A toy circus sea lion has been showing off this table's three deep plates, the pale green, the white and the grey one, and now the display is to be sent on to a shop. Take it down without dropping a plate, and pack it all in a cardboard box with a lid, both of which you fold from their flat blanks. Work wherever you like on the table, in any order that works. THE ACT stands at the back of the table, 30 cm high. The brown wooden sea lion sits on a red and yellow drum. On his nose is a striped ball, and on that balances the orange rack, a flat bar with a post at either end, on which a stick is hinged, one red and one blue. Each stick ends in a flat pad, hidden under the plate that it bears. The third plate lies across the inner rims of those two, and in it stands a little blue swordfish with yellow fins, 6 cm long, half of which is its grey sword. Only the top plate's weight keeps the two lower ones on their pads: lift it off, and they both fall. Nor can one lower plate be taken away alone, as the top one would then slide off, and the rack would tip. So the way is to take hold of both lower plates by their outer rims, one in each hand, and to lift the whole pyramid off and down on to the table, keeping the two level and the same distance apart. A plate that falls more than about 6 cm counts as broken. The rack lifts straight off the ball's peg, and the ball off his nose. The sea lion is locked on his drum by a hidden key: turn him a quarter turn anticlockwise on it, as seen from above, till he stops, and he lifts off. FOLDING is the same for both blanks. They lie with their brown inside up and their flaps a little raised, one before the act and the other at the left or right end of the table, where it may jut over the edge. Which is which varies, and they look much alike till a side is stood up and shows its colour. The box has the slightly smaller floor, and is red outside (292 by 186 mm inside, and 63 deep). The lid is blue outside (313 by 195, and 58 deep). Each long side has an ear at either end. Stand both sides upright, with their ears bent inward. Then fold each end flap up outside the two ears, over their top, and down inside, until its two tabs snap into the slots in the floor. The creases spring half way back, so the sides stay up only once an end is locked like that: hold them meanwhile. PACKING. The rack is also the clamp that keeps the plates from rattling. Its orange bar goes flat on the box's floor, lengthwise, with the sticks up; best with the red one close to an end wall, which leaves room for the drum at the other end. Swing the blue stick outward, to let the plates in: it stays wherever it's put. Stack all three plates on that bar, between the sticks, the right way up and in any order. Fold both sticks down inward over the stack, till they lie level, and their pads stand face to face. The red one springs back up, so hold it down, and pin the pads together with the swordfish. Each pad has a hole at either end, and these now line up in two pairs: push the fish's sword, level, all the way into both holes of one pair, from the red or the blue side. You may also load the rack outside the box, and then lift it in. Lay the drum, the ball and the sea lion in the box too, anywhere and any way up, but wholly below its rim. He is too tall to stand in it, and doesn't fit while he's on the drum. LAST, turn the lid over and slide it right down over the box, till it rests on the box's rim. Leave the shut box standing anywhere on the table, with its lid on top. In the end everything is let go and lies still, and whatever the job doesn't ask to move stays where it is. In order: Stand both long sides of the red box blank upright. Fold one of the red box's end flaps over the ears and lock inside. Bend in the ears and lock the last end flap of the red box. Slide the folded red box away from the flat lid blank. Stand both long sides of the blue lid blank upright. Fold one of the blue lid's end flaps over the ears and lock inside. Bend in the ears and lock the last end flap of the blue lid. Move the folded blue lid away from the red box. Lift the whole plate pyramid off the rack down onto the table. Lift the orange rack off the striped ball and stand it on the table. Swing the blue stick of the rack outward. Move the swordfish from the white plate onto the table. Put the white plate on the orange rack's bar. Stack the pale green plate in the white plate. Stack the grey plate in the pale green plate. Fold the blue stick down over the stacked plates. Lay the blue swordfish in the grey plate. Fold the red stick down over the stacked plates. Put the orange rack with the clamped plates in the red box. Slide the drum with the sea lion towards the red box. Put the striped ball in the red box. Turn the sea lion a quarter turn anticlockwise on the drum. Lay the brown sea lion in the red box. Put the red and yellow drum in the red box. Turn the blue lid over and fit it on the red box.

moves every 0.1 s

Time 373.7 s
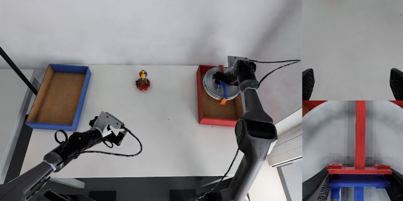C562 R590688379502594533600501491066 L467688322541572555582496443093

R499496500 L497493507504498501500
R500496500 L497493507504498501500
R499495500 L497493507504499501500
R499509503 L497493507504499501500
R499522505 L497493507503498501500
R498528506 L497494506503498501500
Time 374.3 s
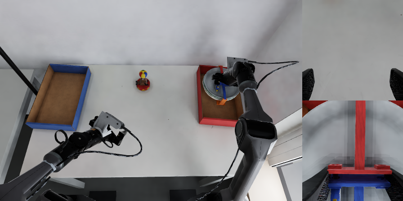C562 R590691380502594535600501491066 L467688322541572555582497443093

R498531507 L497493507503498501500
R498530503 L498493507504499501500
R498526499 L498493507504499501500
R498522496 L498492507504499501500
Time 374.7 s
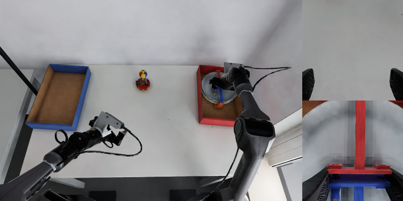C562 R590700380502594535600501491066 L467688322541573555582496444093

R497520495 L498493507504499501500
R498519495 L498493507504499501500
R498522496 L498493507504499501500
R498522496497500500523 L497493507504499501500
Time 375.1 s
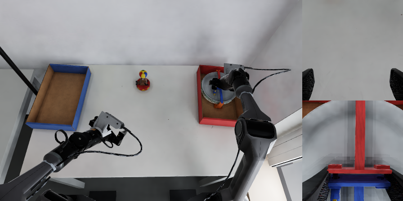C562 R590700380503592538600501491067 L467688322541572555582496443093

R497520496496500500523 L498493507504499501500
R497520495496500501519 L498493507504499501500
R498518494495500501500 L497493507504498501500
R498517494495500501500 L497493507503498501500
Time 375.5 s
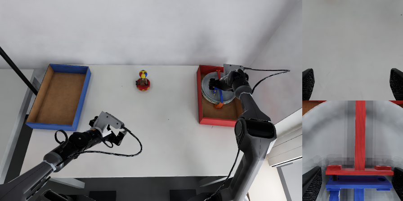C562 R590701381503592538600501491088 L467688322541572555582496443093

R498516495495500501500 L497493507503498501500
R497516495495500501500 L497493507504498501500
R497498494499500500500 L498492507504499501500
R497479493502500500500 L498492507504499501500
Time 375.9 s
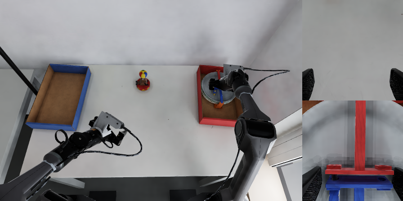C562 R590700380503592539600501491088 L467688322541573555582496444093

R496471491506500500500 L498492507504499501500
R496469491510500499500 L498492507504499501500
R496485493506500500500 L498492507504499501500
R497500496 L498492507504499501500
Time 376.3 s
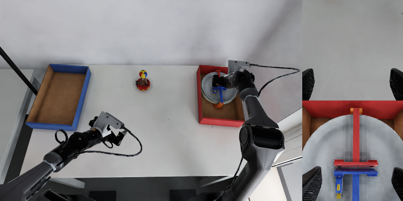C562 R590689379504587549600500491088 L467688322541573555582497443093

R497509498 L498492507504499501500
R497511497 L498492508504499500500
R497511498 L498492508504499500500
R497511498 L498492507504499501500
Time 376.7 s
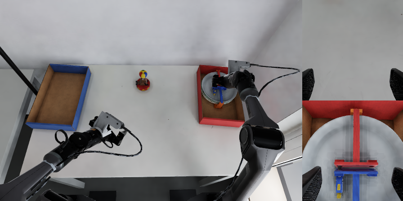C562 R590689379504587549600500491088 L467688322541573555582497443093

R497511498 L499493506504499501500
R497511498 L498493507504499501500
R497511498 L498493507504499501500
R498510498 L498493507504498501500
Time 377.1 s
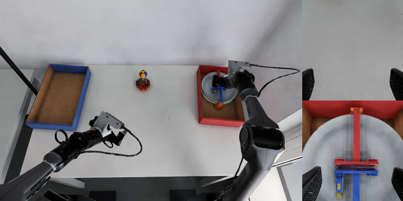C562 R590689378504587548600501491088 L467688322541572555582497443093

R499509499 L498493507504498501500
R499507499 L497493507504498501500
R499505499 L497493507504499501500
R499504500 L497493507504499501500
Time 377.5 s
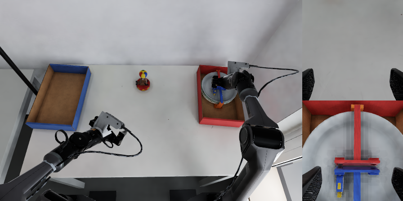C562 R589690378503588547600501491088 L467688322541572555582497443093

R499503500 L497493507503498501500
R500503500 L497493507503498501500
R499503500 L497493507503498500500
R500503500 L498492507504499500500
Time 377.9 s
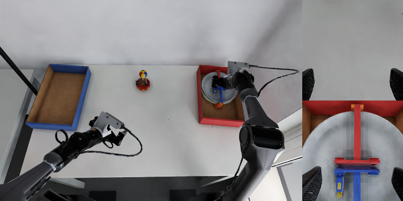C562 R589690378503588547600501491088 L467688322541573555582496444093

R499503500 L498492507504499501500
R499503500 L498493507504499501500
R499503500 L498493507504499501500
R500503500 L498492507504499501500
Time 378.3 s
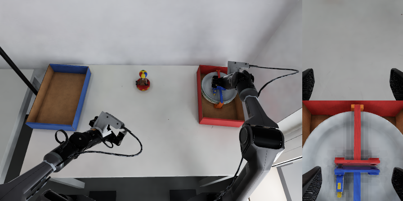C562 R589690378503588547600501491088 L467688322541573555582497443093

R499503500 L497493507504499501500
R499503500 L497493507504498501500
R500502500 L497493507504499501500
R500502500 L497493507504499501500
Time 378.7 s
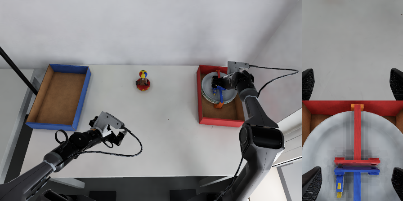C562 R589690378503588547600501491088 L467688322541572555582497443093

R487499507503498499506 L497489510500496498460
R474495515505495499506 L496485512497493496460
R464491520507493499500 L496482514494491493461
R472492517506494499500 L497485511496493495480
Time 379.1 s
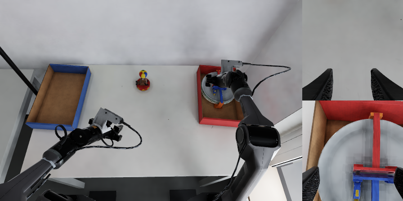C562 R581690382501586551600501497093 L467686323542574552585489448044

R472491516507495499500 L496485512496493496492
R468490517508494500500 L495485512495492496500
R463488519509493500500 L494484513493490495500
R473490515507495499500 L494486512496492496500
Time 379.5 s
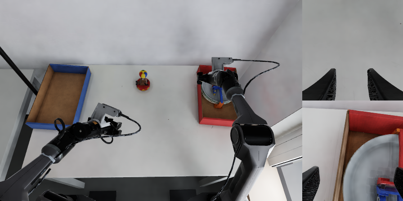C562 R571688386497583556600501504093 L467684324542578547587480456040

R470491513508495500500 L493487511497491497500
R466492511509494500500 L492488511496490497500
R461493512510493500500 L492487512494488496500
R456496509510492500500 L490488512494487496500
